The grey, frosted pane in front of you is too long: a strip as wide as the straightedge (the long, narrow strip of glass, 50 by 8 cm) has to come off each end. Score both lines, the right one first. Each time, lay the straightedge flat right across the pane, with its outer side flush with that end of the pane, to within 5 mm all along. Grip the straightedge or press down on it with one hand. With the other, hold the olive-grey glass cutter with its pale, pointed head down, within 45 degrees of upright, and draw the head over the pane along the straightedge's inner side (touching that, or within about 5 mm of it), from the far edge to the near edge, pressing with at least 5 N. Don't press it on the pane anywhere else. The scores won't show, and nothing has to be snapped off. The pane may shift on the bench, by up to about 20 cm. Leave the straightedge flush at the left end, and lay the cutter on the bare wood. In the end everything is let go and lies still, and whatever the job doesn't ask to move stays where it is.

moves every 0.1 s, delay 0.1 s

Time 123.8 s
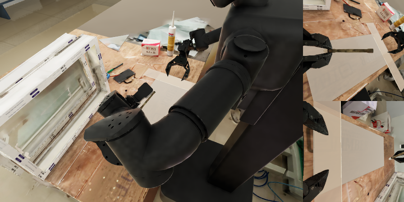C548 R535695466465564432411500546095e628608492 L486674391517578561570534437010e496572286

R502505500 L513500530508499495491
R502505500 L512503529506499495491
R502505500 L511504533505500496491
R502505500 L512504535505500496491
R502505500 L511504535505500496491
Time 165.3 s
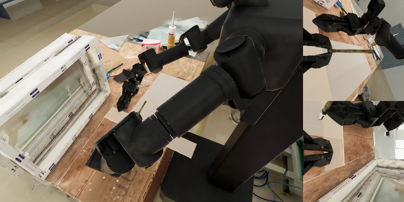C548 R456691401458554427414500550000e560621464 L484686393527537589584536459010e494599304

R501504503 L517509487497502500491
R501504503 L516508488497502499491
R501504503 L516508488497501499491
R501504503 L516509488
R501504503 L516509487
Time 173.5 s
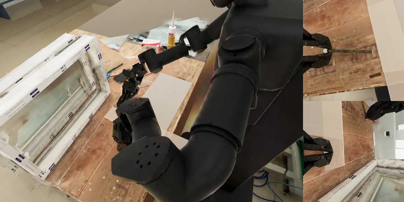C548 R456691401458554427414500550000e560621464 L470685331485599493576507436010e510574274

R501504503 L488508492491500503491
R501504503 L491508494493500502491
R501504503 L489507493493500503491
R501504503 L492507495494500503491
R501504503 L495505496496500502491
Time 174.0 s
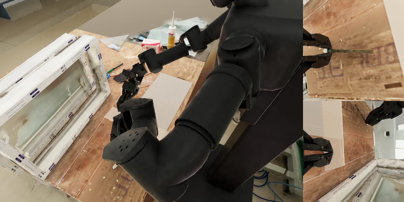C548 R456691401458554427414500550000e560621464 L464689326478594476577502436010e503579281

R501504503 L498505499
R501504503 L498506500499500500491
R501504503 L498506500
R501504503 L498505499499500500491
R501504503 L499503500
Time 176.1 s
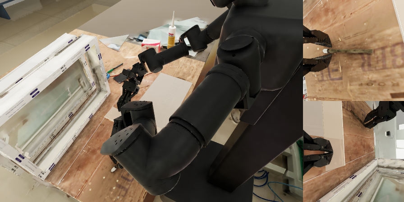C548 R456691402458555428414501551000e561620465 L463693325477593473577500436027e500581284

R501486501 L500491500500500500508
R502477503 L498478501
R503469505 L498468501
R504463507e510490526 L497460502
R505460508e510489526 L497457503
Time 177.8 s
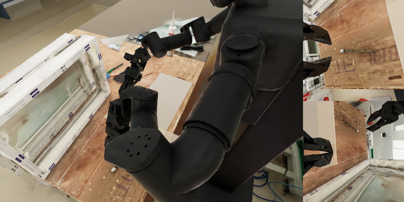C548 R461670405458555428414501551000e567616479 L463671325477593473577500436038e507573276

hold
hold
hold
hold
hold
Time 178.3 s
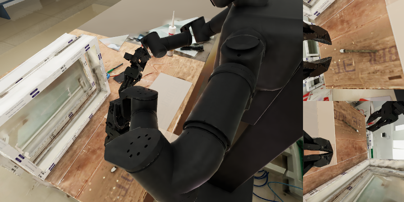C548 R461670405458555428414501551000e567616479 L462671325477593473577500436038e507573276

hold
hold
hold
hold
hold
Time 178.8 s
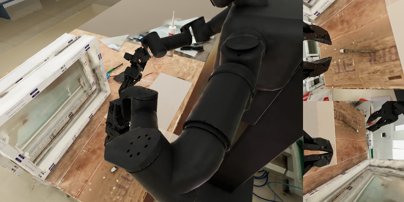C548 R461670405458555428414501551000e567616479 L462671325477593473577500436038e507573276

hold
hold
hold
hold
hold
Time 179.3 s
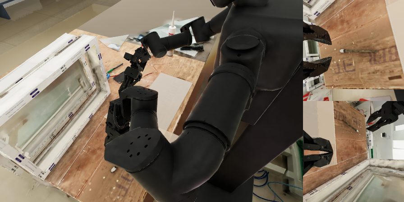C548 R461670405458555428414500551000e567616479 L462671325477593473577500436038e507573276

done
